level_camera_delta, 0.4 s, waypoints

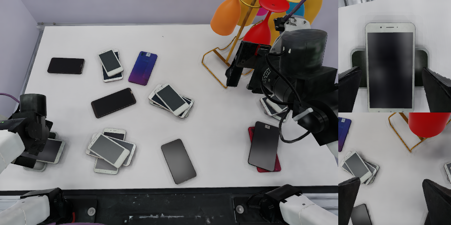R 200 436 311, -10 53 84, 98 18 0, 90. L -423 655 190, -68 72 10, 16 0 99, 89. Camera 704, 1 91 42, 100 -1 0

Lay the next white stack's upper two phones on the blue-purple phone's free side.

R410549470484466491500 L496418502493536478501
